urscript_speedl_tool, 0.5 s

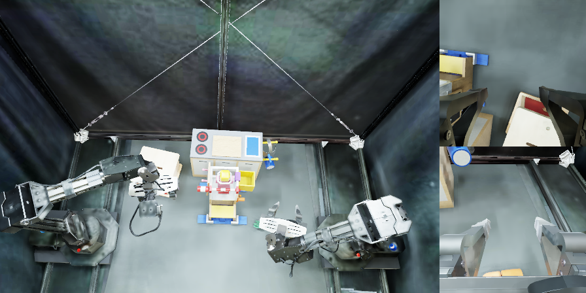R 262 1097 306, 34 54 77, 94 -20 -28, 56. L -164 1031 311, 15 97 -19, -99 14 -9, 61. Camera 1245, 2 90 44, 100 -2 0

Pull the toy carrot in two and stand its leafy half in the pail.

speedl(in_tool([-0.048, -0.015, 0.001, -0.23, -0.38, 0.54]), a=5) # right
rq_move(31) # right
speedl(in_tool([0.070, -0.071, -0.079, 0.30, 0.56, -0.31]), a=5) # left
rq_move(14) # left
